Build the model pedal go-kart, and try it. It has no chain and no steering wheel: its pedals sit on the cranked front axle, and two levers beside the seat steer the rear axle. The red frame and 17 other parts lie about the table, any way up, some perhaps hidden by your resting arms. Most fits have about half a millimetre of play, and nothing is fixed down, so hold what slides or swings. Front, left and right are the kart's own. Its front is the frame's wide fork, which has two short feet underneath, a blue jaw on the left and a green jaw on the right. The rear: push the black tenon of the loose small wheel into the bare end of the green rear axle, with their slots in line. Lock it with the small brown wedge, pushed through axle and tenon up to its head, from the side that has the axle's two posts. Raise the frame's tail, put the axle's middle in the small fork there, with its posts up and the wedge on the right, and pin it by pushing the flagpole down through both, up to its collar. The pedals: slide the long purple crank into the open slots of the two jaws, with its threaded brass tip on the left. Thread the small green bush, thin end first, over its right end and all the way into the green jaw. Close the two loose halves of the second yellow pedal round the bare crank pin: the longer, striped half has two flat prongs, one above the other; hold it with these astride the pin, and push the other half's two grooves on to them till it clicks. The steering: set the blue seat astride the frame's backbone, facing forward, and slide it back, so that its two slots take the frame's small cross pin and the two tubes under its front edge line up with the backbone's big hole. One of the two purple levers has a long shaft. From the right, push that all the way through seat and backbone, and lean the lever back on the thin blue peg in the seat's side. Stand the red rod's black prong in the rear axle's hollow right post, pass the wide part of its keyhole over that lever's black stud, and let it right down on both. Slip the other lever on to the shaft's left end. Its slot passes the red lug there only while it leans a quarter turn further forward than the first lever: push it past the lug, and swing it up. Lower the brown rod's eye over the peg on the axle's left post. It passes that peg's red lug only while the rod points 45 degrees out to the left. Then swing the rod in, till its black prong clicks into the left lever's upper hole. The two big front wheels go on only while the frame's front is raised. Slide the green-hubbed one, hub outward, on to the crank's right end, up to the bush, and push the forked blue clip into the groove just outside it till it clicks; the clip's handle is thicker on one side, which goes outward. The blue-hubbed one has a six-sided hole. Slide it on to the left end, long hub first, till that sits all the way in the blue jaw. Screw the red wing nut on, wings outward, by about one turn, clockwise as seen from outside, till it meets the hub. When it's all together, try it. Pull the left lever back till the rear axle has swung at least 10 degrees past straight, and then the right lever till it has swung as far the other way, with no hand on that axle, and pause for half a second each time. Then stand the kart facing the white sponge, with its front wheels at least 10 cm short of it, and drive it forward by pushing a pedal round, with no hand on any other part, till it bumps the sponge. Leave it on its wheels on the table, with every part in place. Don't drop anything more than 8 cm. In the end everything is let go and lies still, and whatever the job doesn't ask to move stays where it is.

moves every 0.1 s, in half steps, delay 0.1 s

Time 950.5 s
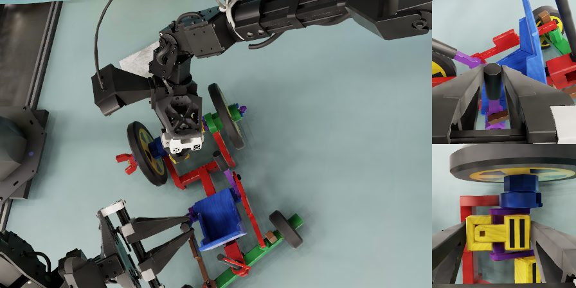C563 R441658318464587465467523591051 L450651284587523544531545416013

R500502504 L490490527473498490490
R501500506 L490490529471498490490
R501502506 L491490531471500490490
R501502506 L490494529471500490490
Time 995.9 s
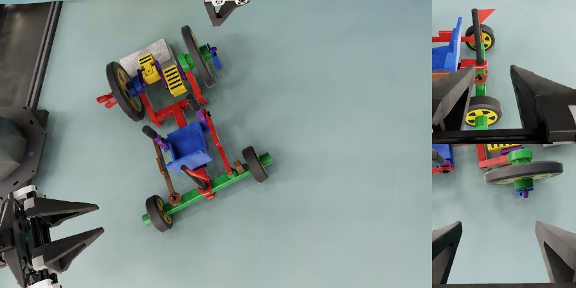C563 R467626359459590486478505597062 L422635285591525534535499406029

R507498493
R503502494
R503502494
R503502492
R503502492
R503500494
R503500494
R503500494
R503500494
R501500492
R501502494
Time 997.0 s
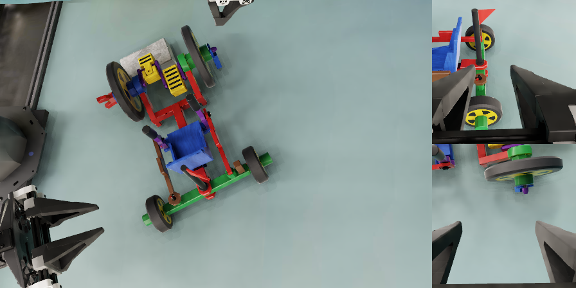C563 R468625359459590487479504598062 L422635285591525534535499406029

R501502494
R499502494
R500502496
R500502496
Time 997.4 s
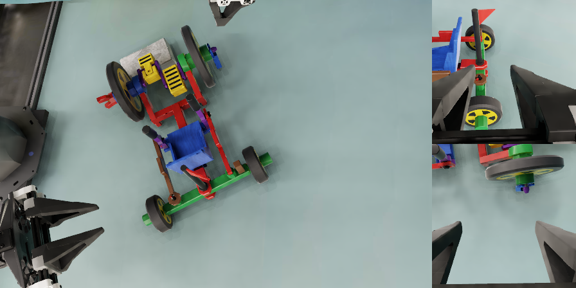C563 R468625359459590487479504598062 L422635285591525534535499406029

R500500496
R500500496
R500500496
R500500496
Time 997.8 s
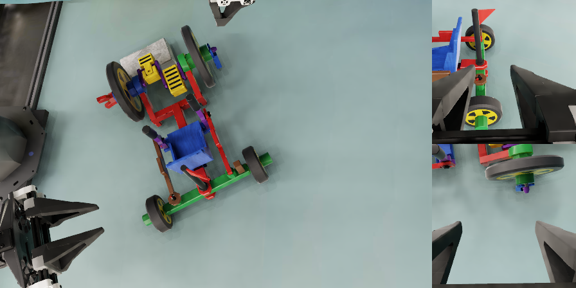C563 R468626359459590487479504598062 L422635285591525534535499406029

R500500496
R500500496
R500500496
R498500496
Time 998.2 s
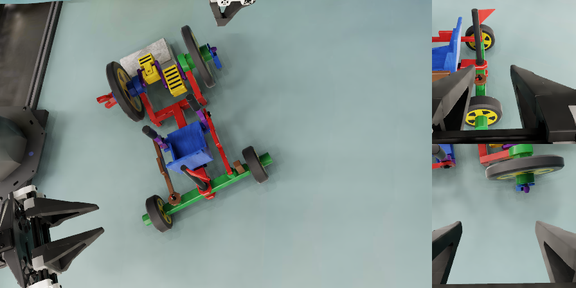C563 R468625358459590487479504598062 L422635285591525534535499406029

hold
hold
hold
hold
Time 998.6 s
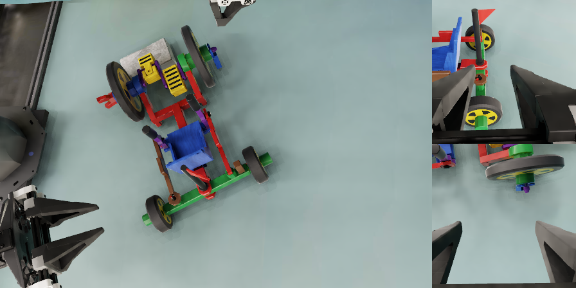C563 R468625358459590487479504598062 L422635285591525534535499406029

done
